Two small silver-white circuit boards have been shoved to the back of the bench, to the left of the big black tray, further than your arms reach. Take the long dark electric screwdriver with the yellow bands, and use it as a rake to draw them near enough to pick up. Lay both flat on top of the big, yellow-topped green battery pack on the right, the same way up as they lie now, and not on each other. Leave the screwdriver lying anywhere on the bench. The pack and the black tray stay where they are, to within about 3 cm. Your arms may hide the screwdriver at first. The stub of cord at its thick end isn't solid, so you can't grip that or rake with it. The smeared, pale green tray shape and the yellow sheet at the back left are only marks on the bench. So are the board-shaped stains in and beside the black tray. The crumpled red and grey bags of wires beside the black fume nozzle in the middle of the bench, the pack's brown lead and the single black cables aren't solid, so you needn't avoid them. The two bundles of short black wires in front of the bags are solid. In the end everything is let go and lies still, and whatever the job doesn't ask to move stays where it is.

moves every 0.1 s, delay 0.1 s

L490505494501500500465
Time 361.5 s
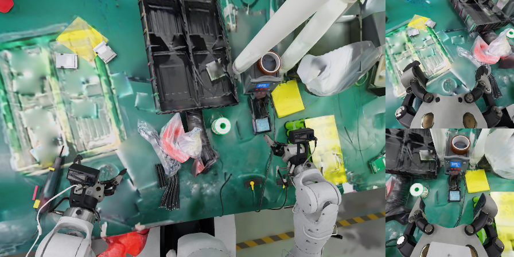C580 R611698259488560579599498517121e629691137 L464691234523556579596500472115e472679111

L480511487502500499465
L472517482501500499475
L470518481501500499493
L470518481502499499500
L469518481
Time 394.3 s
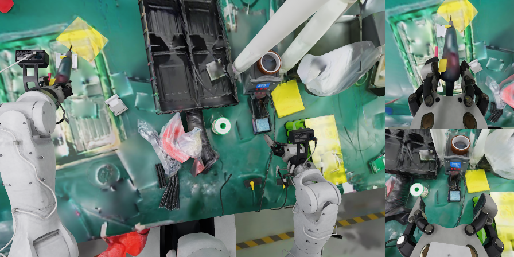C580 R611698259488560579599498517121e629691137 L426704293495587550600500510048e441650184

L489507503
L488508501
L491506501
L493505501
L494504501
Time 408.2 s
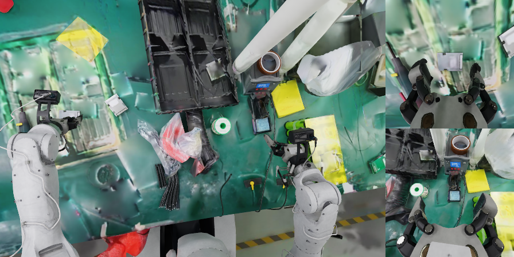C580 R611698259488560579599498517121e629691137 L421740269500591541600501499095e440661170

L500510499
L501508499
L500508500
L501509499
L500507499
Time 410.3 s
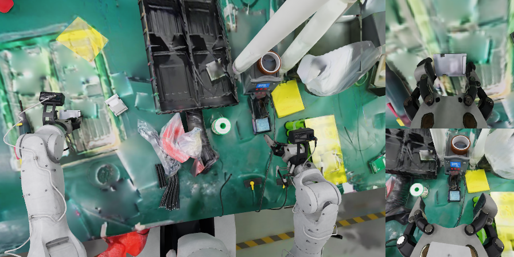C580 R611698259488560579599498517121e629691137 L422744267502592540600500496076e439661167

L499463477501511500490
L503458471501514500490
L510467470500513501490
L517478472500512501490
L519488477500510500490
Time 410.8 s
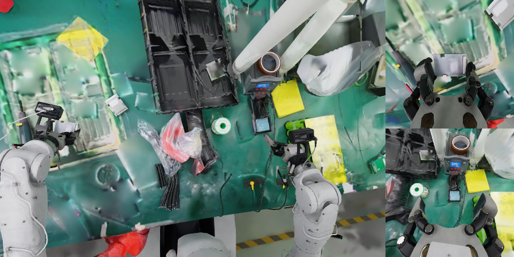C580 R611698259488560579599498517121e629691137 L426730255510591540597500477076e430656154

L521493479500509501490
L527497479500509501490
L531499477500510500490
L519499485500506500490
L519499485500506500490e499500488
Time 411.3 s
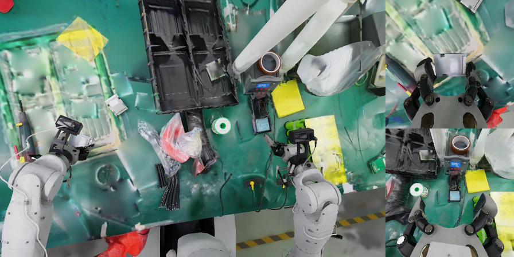C580 R611698259488560579599498517121e629691137 L439728245515592537593500463076e427652144

L525498483501508500490e499500486
L532499478500509499490
L521499485500506500490
L519498486500506500490
L524498482501508500490
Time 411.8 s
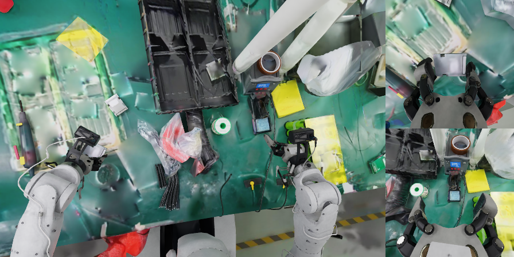C580 R611698259488560579599498517121e629691137 L450728238519591536588500453076e426651139

L530499478500509500490
L520500485500506500490
L520499485500507500490
L525499481500508501490
L531498478500509500490
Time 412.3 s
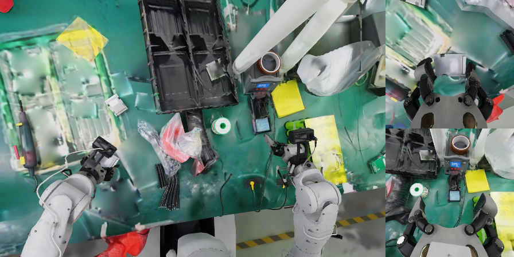C580 R611698259488560579599498517121e629691137 L462728229523591533581500441076e425649136

L521499485500506500490
L520500485500507500490
L525499482500508500490
L532499477500510499490e503504492
L521500484500506500490e503505494
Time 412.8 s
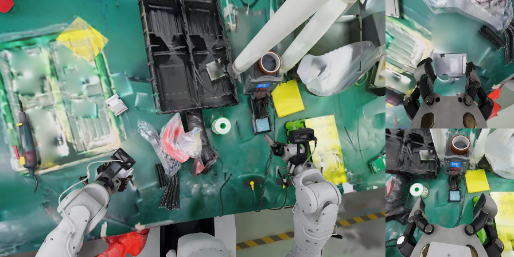C580 R611698259488560579599498517121e629691137 L476728220528591529572500430076e425649133

L522500484500506500490
L526499482500508500490
L532499477500509499490
L521499485500506500490
L522500484500506500490
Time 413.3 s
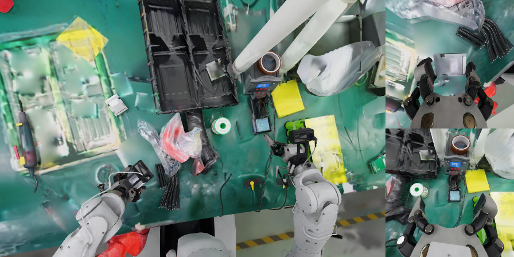C580 R611698259488560579599498517121e629691137 L488728212531592526563501422076e426651131

L526499483500508500490
L533499478500510499490
L522498487500507499490
L524499487500506499490
L528500487500508500490
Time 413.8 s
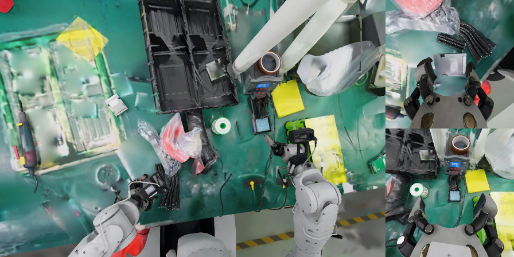C580 R611698259488560579599498517121e629691137 L498728205533592522554501416076e429654131

L536500482500510499490
L523499491501506499490e510515500
L524500491500506499490e513517500
L529502490500508500490
L538501487500510499490
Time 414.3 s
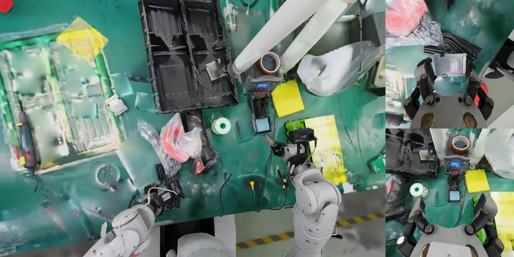C580 R611698259488560579599498517121e629691137 L514729198536592516541500409076e435663133

L525500493500506499490
L525501495500506499490
L529504495501508500490
L537504493500510500490
L524502496500506500490
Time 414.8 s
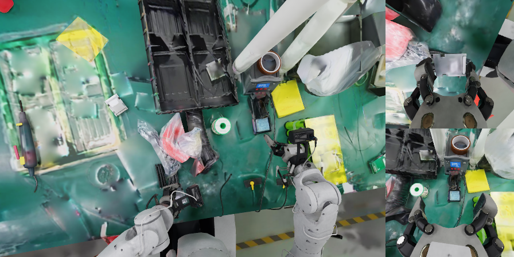C580 R611698259488560579599498517121e629691137 L529730195539592511529500404076e444672137

L525502498501506499490
L530505497500508500490
L538505494500509500490
L525503498501506500490e514508518
L524507497500506500490e512506518
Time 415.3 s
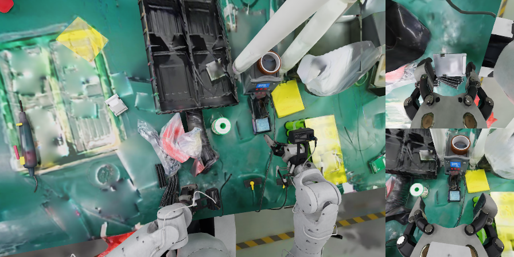C580 R611698259488560579599498517121e629691137 L542732193540591507518500402076e453679143

L527513499500506501490
L531514497500507500490
L518508499500504500490
L511511501
L508515502e505501508
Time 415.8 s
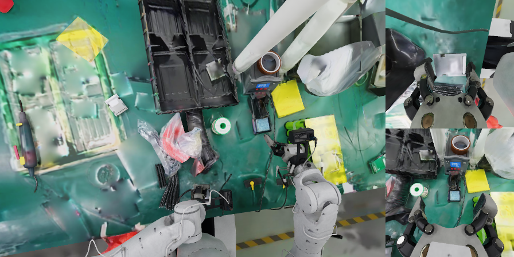C580 R611698259488560579599498517121e629691137 L552738193540591504511500401076e460682149

L508516500e504501508
L506513502
L505510501
L504508501
L503507501500501500490
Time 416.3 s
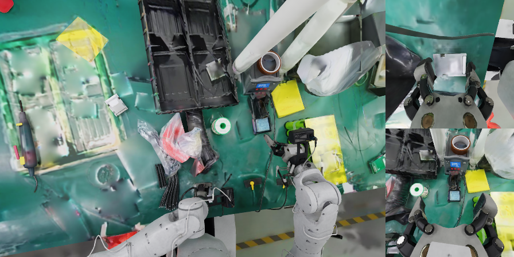C580 R611698259488560579599498517121e629691137 L555744193540591504511500401076e462683150

L503506501
L503505502
L503505501
L503505501
L502503501
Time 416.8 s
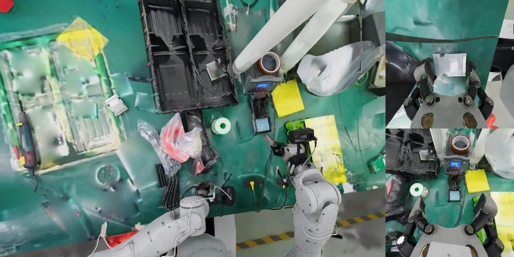C580 R611698259488560579599498517121e629691137 L556746193540591504510500401076e463683151

L501501501
hold
hold
L500501501501500500519
L500501501501500500520
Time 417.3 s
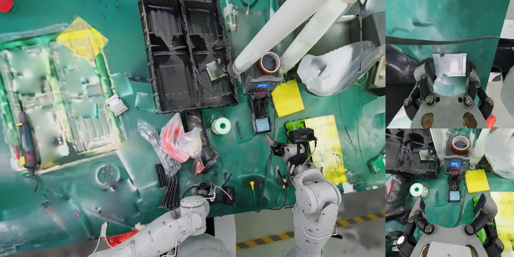C580 R611698259488560579599498517121e629691137 L557746193540591505510501400083e464683151

L500500500500500500518
L499500500499500500505
hold
hold
hold
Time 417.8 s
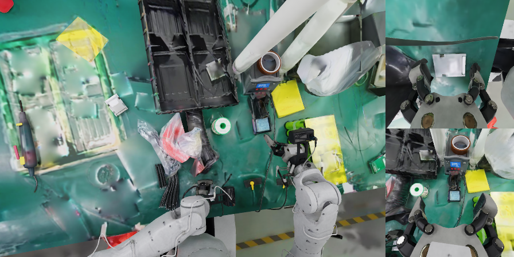C580 R611698259488560579599498517121e629691137 L557746193541591504510500400094e462683150

L493488500500498501500
L488475500500497500500
L482469501501496499500
L476472502501496499500
L477476501500496500500
R497502494499497499500 L473484503500496500500
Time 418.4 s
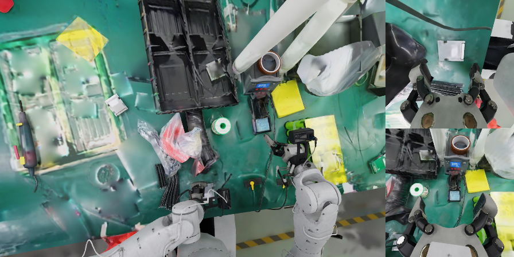C580 R611698259488560579599498517121e629690137 L547735193539592506516500401094e455679148

R493504489498494498500 L468489505501496499500e469481497
R493505486498493498500 L463493506501496500500e465477496
R496503491499496499500 L477495503
R494505487498495498500 L478496503500497500500
R489507481497491496500 L472494504500497499500
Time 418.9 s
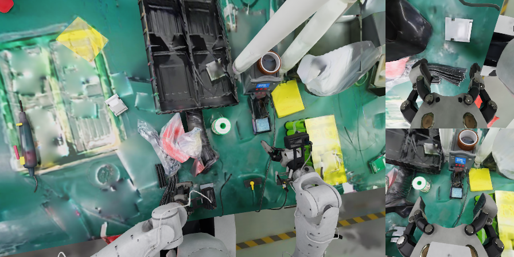C580 R608700254482562576596496526121e632689133 L534731194540591509521500402094e443671146

R487509477497488496500 L462494508500496501500
R492506485498493498500 L477496504
R493506485498493497500 L479497507500498500500
R489507480497490496500 L474495509500497499500
R487509477496489496500 L466496513501496501500
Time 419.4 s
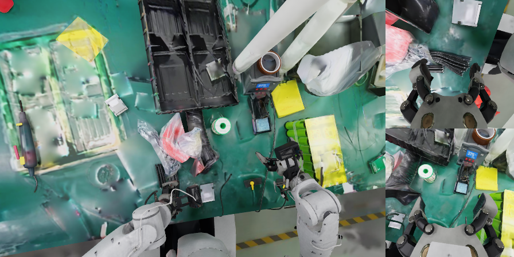C580 R603704244474567570590491542121e636687128 L519729198539591510526500404094e433662143

R486509476496488496500 L468496516501496501508
R485510474496487496500 L469497519500496500508
R486509476496489496500 L471498520500496500506
R486509476496489496500 L473499523500496501500
R485509476497488496500 L475499527500496501500
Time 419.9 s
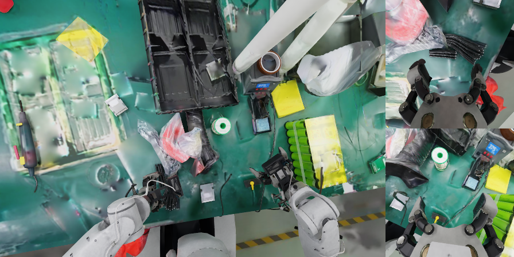C580 R596708232466573559579488560121e642683123 L505728206539591513533499405102e427653143

R486509476497488497500 L476499529501496500500
R486509476496488497500 L477499531501496500500
R487509476496488496500 L478500532500496501500
R486509476496488496500 L479500534501495500500e506509508
R491505485498493498500e513492500 L488500522501497500500e505508504
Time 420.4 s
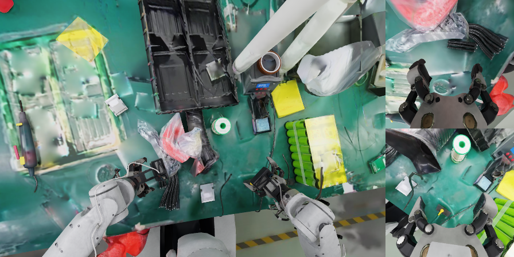C580 R590713220460579547564487576121e647679121 L493728221537591516539500408102e427652147

R490505486498493498500e513492501 L488500521500497500500
R488508481497490497500 L485499527500497500500
R484509477496488496500 L480500534500496500500
R490506485498493497500 L488499522500497500500
R489505488498493498481 L488499521501497500500
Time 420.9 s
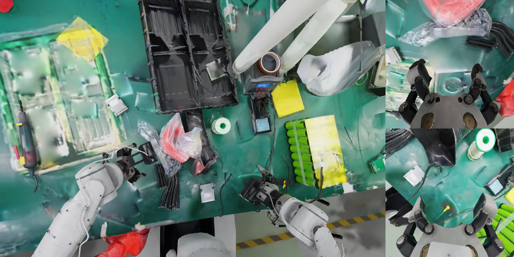C580 R585716212458583537551488585118e652676123 L485728233536592518544500410102e429656152

R486507484497490497481e510497510 L485500526500497500500
R482509481497488497487e511497514 L480500533500496500500
R489506489498492498500 L488500522501497500500
R488507490498493497500 L489500521500497500500
R484509487497490496500 L486501526500497499500
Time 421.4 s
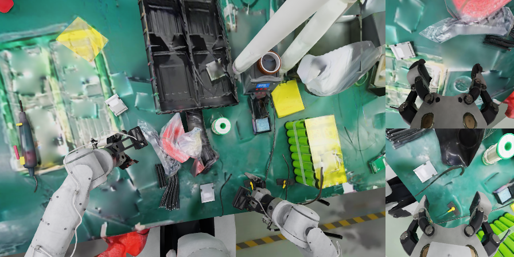C580 R578720204458587527536489593103e654676127 L477728245535592519548500412102e432657158

R479510484496488497500e502504520 L481500533500496500500
R487505492498493498500e507499517 L488500521500497500500
R488507492498493497500 L489500522500497500500e503495516
R483510489497490496500 L487502527500497500500e506494521
R477511487497488497500 L483501534501496500500
